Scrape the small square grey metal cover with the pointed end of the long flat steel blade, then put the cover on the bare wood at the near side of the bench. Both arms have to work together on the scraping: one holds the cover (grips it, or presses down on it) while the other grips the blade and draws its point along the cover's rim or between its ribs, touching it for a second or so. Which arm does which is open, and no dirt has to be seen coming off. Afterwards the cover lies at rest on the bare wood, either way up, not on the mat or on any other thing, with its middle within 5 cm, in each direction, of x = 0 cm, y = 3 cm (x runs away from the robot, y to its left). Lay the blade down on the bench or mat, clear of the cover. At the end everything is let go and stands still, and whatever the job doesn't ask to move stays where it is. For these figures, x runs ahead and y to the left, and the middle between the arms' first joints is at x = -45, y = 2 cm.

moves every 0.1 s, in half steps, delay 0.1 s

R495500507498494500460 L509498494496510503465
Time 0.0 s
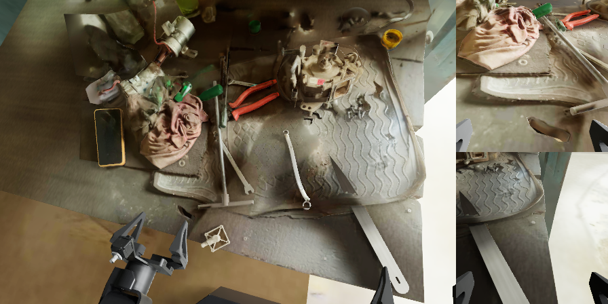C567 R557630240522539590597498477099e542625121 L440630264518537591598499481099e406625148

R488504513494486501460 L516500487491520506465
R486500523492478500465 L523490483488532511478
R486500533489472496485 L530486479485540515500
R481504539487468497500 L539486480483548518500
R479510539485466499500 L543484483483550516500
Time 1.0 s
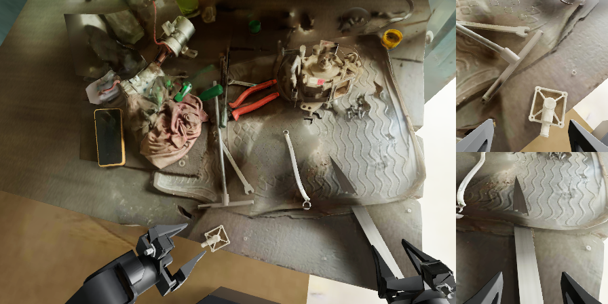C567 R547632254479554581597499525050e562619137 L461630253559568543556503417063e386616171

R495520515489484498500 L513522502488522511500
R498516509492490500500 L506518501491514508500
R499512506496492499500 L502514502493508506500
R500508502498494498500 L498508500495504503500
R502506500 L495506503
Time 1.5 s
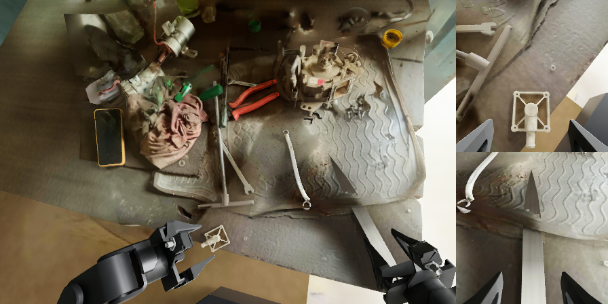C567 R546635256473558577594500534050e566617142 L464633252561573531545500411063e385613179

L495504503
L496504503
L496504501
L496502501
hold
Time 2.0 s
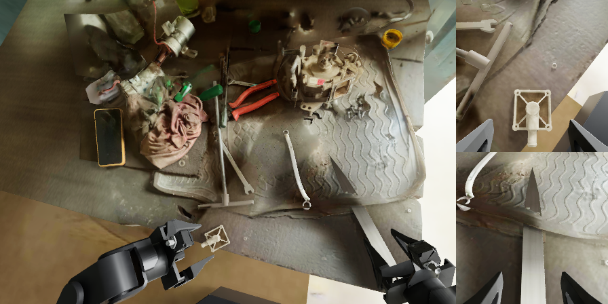C567 R546635256473559576594499534050e566617142 L463633252560574531545500411063e385613180

hold
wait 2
R501510504 L514510509
R499518506 L528518519500502500500
R499526504 L528528519
R498526502 L530532508
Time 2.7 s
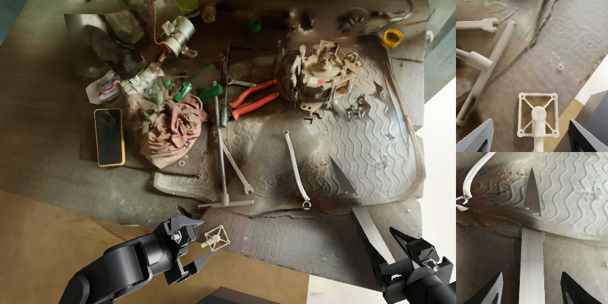C567 R546638257472558577594500535050e567617143 L466636256560574531545501411063e387613182

R498520500 L516532501
R496516501 L512526498
R496508499 L508512498
R494504499 L509506496
R494502499 L509502496
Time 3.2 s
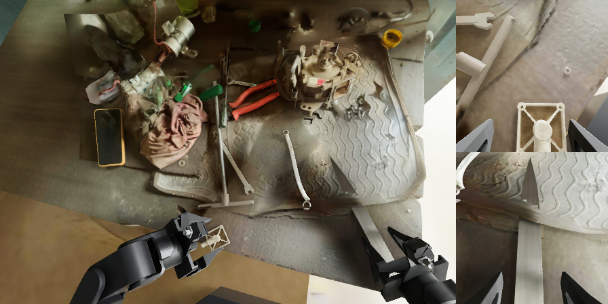C567 R547640257472558576594500534050e567616143 L467641256559575530545500411063e389614183

R494502499 L509502496
R494502499 L511502496
R494502499 L511502496
R496502499 L507502496
R496502499
R496502499
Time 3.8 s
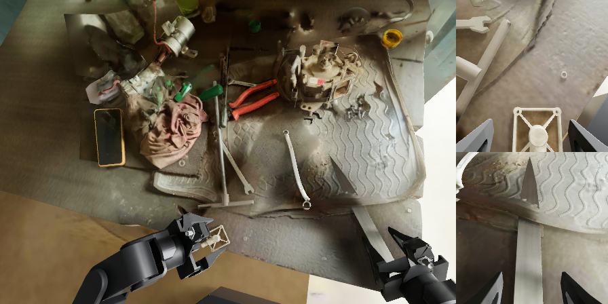C567 R547640257473559576594499534050e566617143 L468641256560574530545500411063e389614183

R496500501
R496500501
R496500501
R496500501
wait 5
R500504500 L500502500
R500506500 L502506500
R500508498 L502508500
R500512498 L502510500
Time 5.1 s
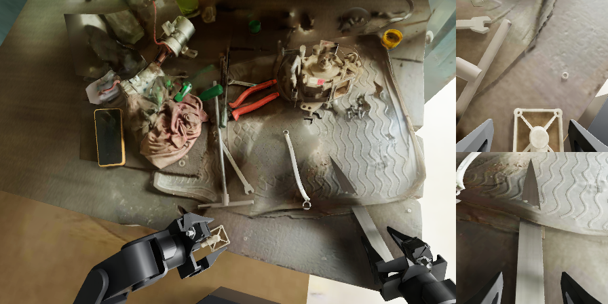C567 R546640257472558577594499534050e566617143 L468641256560574530545500411063e390614183

R500512500 L500512498
R500514500 L500512498
R500514500 L500510498
R500512498 L499510496
R500510498498500500460 L499508496500502500467
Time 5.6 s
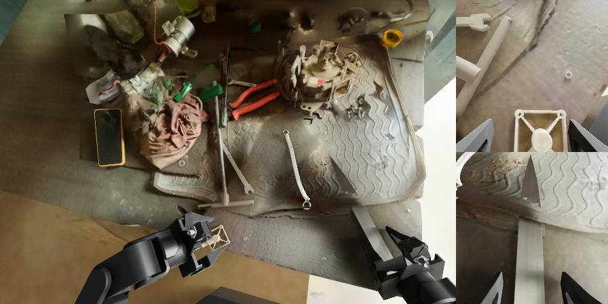C567 R546642257472558577594499534050e566617143 L468642257560574531545501411063e390614183

R500508498498500500460 L499508496498502502467
R502506500498500500474 L497508496498500502480
R504506499498500500486 L496506499498500502490
R504506499498500500486 L496506499498500502490
R504508497498502500486 L496506499498500502490
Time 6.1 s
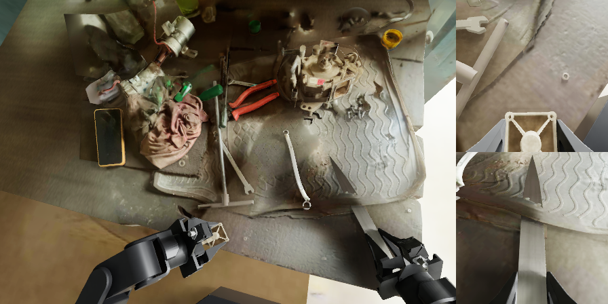C567 R546642257472558577594499535024e566617143 L469642256561573530544501410041e390614184

R508492498 L502496500
R510476498 L507484503
R516446491495492495490 L529474512500510500490
R523418485490484490490 L549464521502522498490
R516392468488476480490 L573462536501528496490
R501372457489470476490 L579466545504532497490
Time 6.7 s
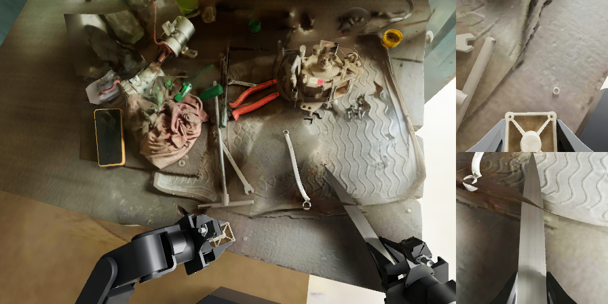C567 R546635251467571563590503543024e570614146 L476638259563575522532500405041e395611193

R465374450489464478490 L583480544500532498490
R444392448487462478490 L580486543498532498490
R449412470490466480490 L571490538498528500490
R467428488492470481490e563430560 L561492539498524500490
R489446508493476485490e570418561 L547496529498518500490
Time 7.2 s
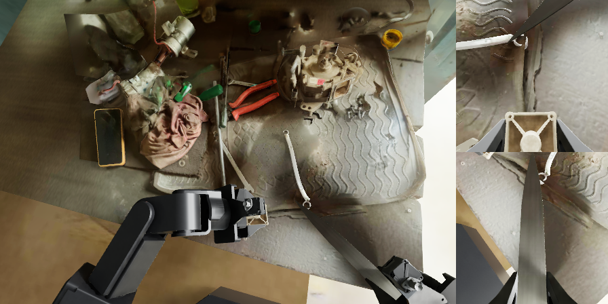C567 R533615241461584538573504568024e579606154 L496635267567574502503501400041e408602213

R517462515494480481490 L538498525498512502490
R514480520496490491490 L528498517500508500490
R512496518e533454522 L526494515
R510498510e539450510 L517492511
R525494503500500492490 L514490507
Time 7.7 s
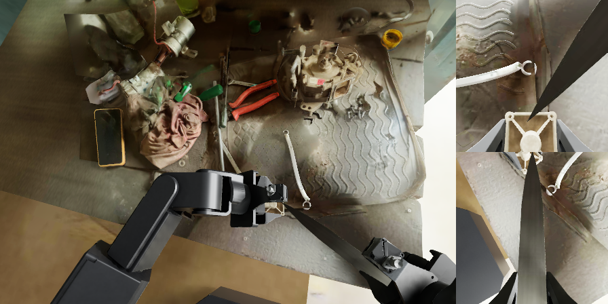C567 R533612244464588530566501575024e587594164 L502636271566575498497500400041e416595221

R521490504 L509490506
R509492502e514482499 L507490505
R508490500e514484499 L505488505
R514488499 L505488503
R515488501 L505488503
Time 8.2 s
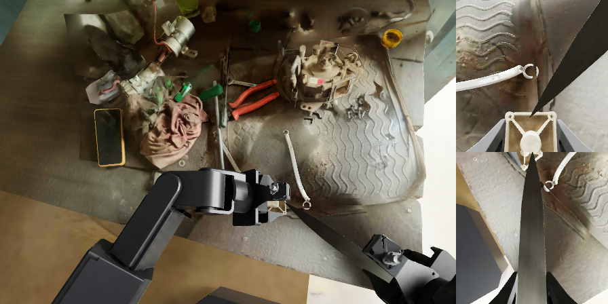C567 R534612245465589530567501575024e590590165 L502636271566575498497499400041e417595221

R512488500 L505488503
R510488500 L505488503
R506492501 L505492503
R500494500 L502496502
R498496500
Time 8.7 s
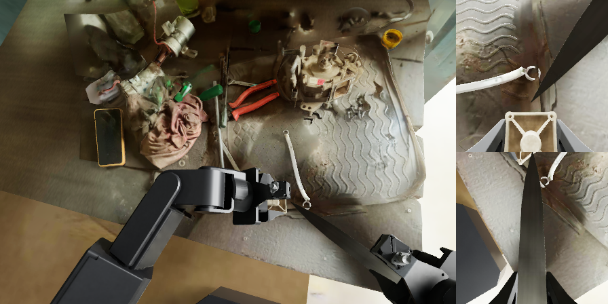C567 R536611245466589531567500574024e591589164 L503635272567574498497500400041e417595222

hold
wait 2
R491508504
R481518508
R477528509e505484513
R471534506e508478517
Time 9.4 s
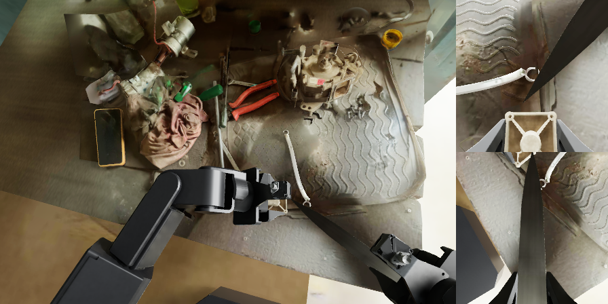C567 R535611246465588533568499574024e591589165 L503635272567574498497500400041e417595222

R491534498495496497490
R510528498
R511524496
R506522489e518478496
R505520485e522474496
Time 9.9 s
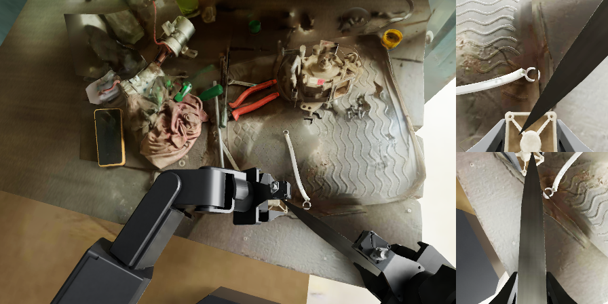C567 R532615247463587533567500574024e592586166 L503635272567574498497500400041e417595222

R510518480496500493490
R499510484
R492512481
R500516482e513486493
R502522479e514484491
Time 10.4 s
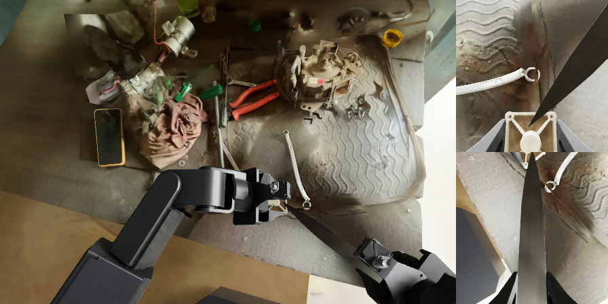C567 R532616244464587534568499574024e595583165 L503635272567574498497500400041e417595222

R505522485495498497490
R500512500
R501514506
R502514510
R500516512
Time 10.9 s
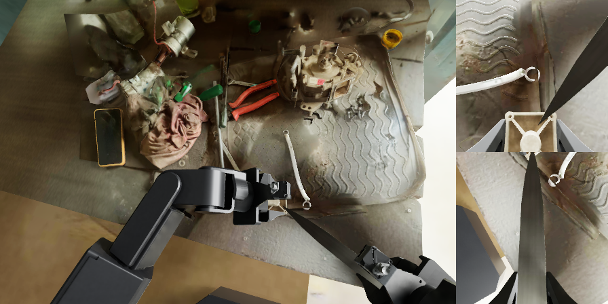C567 R533618243465588533567499574024e597581164 L503635272567574498497500400041e417595222

R498516511e497492515
R496518509e497492515
R497518507
R500520500
R499520494
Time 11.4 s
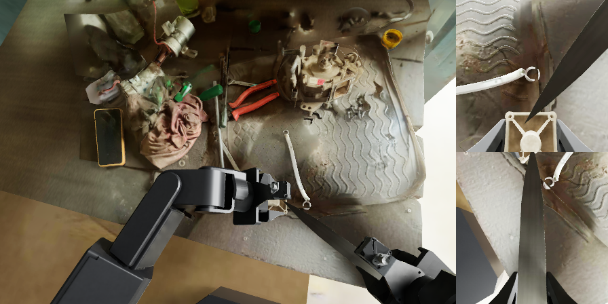C567 R534618245465587533567499574024e597579166 L503635272567574498497500400041e417595222

R498520488
R498522482
R500522480
R501524475
R501524475
R501526477
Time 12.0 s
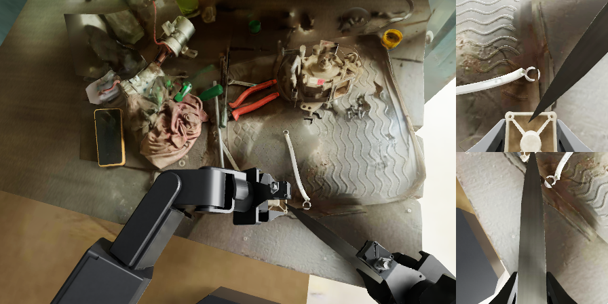C567 R534619244464587534567499574024e598579165 L503635272567574498497500400041e417595222

R502524481
R501522485
R501522485
R501522485
R502522487
R502518489
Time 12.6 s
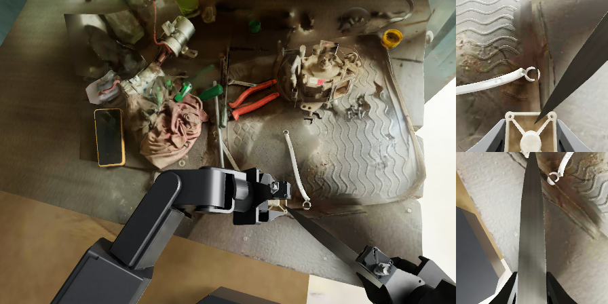C567 R534620242464587533567499574024e598580164 L503635272567574498497500400041e417595222

R503512493
R501510494
R501506496
R499504496
hold
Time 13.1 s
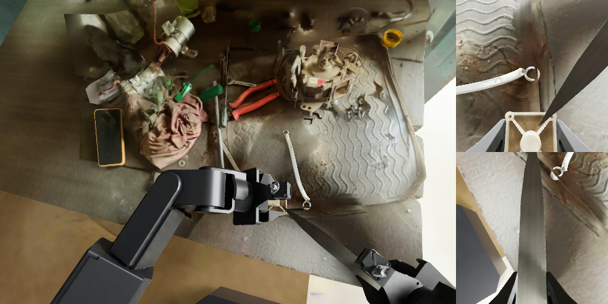C567 R534621242465588533567499574024e598580163 L503635272567574498497500400041e417595222

hold
R505494497503500504490 L501500496
R512482498506500507490 L498498492
R524478509510514510490 L497498474500498500490
R529474523517526515490 L498496462500494498490
R530492537520532516490 L493506444500492498490
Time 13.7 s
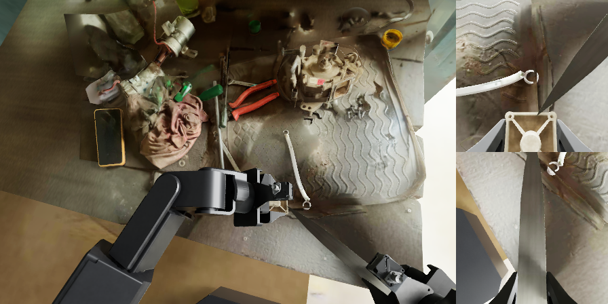C567 R537622241463584539573501569024e599581159 L504633269567575500499501400041e416598218

R531504551521534514490 L486512440500488498490
R527526562521536514490 L486510440502486498490
R524546567522536516490 L489510439502488498490
R505558556518532517490 L492516449502490498490
R501562547517530513490 L490526461502490500490
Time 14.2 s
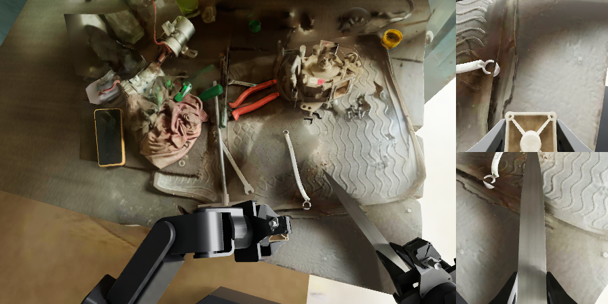C567 R546633252471573562590498544024e596587153 L502636256567574508511500401041e412609206

R499542537512520510490 L489528476500494500490
R495528527504512507490 L492528481
R497506527505508505490 L490524492
R493500524505504505490 L491524494
R488494521505502505490 L488524492
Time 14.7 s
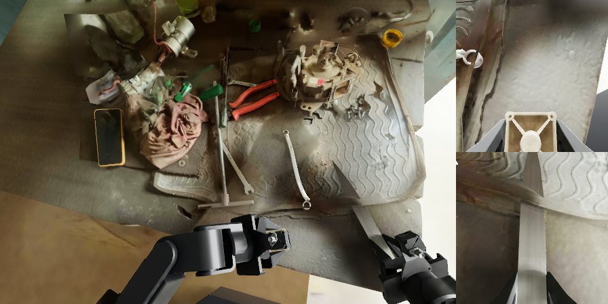C567 R547642255476570567594499535024e592594153 L502640254568573510514501401041e411612201

R490494518505502505490e483516506 L488522492
R490494518505502503516 L488520492497498505516
R490494518503504505516 L489518494497498505516
R489490517503502505513 L491514494498500502512
R483486516503500505500 L491512494
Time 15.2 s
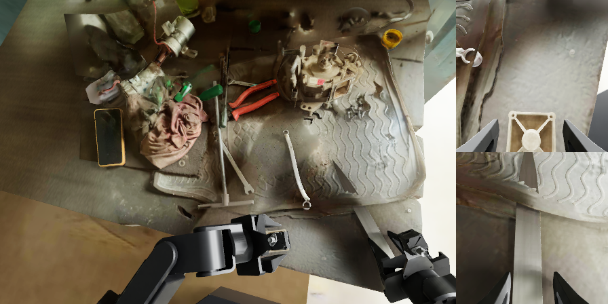C567 R548642256477569568594497535037e591595153 L502640253568573510514501401055e410612200

R482476514503500505500 L489498494
R484464513503500505500 L489484494
R487444509505502505500 L489464494
R493426506507502505500 L485450497
R496420503509500506500 L482448500
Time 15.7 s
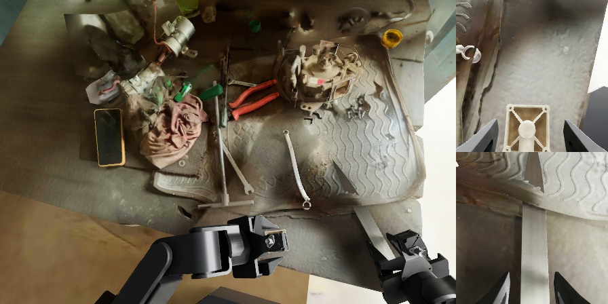C567 R546638254475571566594499535038e592594152 L500636252566574509514500401055e409612200

R512428500509502502500 L482452500
R512446500507502503500 L484464501
R503456504507500505500 L488474500
R502468508507502503500 L492486500
R502474512507502503500 L496492501
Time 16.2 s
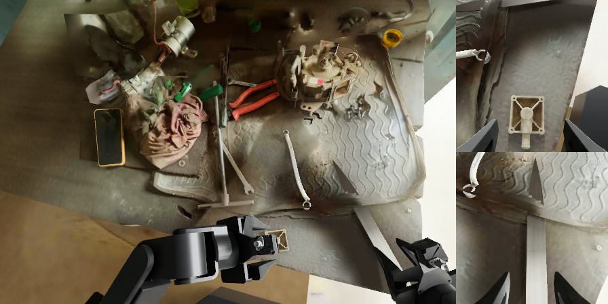C567 R547630252475570567593499536038e594592150 L497629251567574509513500401055e407612200

R504478511507502503500 L496496501
R507478513505502503500 L496496501
R507478513505502503500 L496496501
R507478515507504503500 L496496501
R504482511
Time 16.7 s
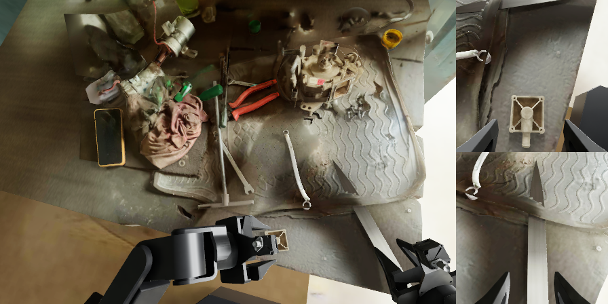C567 R547629252475569568594500535038e594592150 L497629252567574509514500401055e407612200

R499488506
R499490504
R498494502
hold
hold
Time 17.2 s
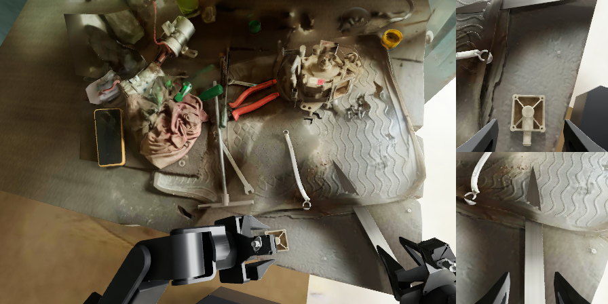C567 R547628252475568568594500535038e594592150 L496628252567574510514500401055e407611200

hold
hold
hold
hold
hold
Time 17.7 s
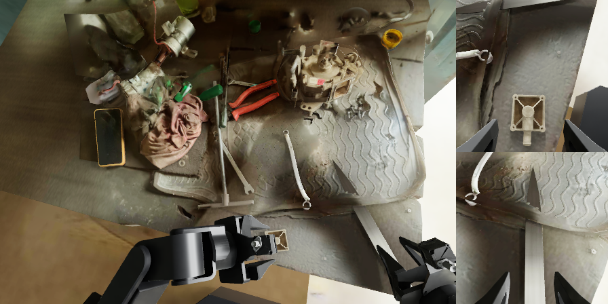C567 R547628252475568569594500535038e594592150 L496628252567574510514500401055e407611200

hold
hold
hold
hold
hold
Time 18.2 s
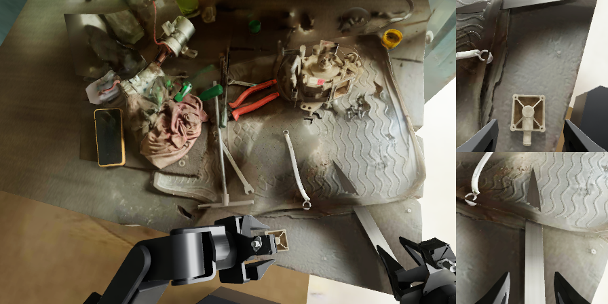C567 R547628252475568569594500535038e594592150 L496628252567574510514500401055e407611200

hold
hold
hold
hold
hold
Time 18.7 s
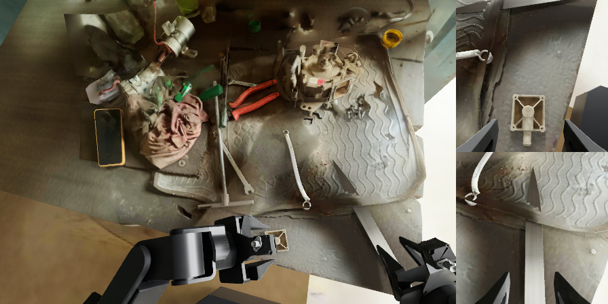C567 R547628252475568569594500535038e594592150 L496628252567574510514500401055e407611200

done
